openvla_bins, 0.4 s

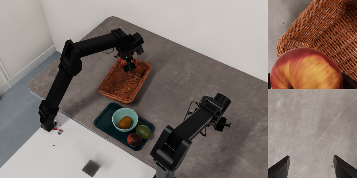R 319 143 1198, 17 23 96, 92 30 -23, 52. L -46 -149 1445, -2 23 97, 34 92 -21, 80. Camera 1154, 0 -63 -78

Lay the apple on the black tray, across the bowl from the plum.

111 116 139 126 117 133 154 118 151 109 127 130 128 118
